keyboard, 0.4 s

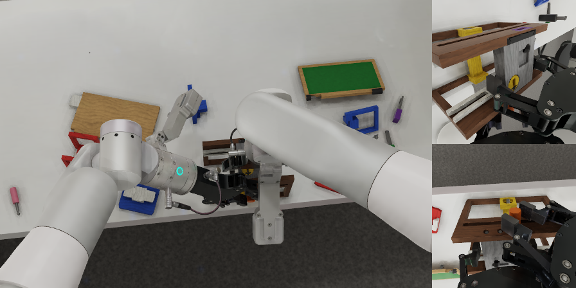R 66 967 366, -2 99 16, -99 -1 -10, 70. L 51 965 311, 72 70 -1, 70 -71 7, 25. Camera 1060, 0 92 39, 100 0 0

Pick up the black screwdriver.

R> d21 r35 i1 e7 j4 x40 L> a18 r18
